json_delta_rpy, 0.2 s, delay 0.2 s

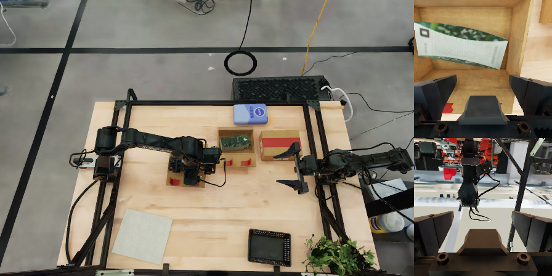R -20 -216 195, -6 100 1, -100 -6 -5, 80. L 12 96 65, 0 0 -100, -5 -100 0, 80. Camera -290 16 1059, 41 2 -91, 1 -100 -2

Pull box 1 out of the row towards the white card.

{"left": {"position": {"x": -32.6, "y": -9.2, "z": 0.9}}}
